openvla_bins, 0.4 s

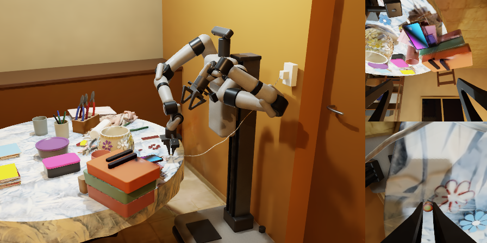R -58 159 1869, -1 94 34, -98 6 -21, 13. L 19 -75 1615, -56 82 9, 36 33 -87, 89. Camera 816, 0 -94 -34

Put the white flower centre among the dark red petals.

127 127 129 128 128 128 23 128 128 128 128 128 128 253
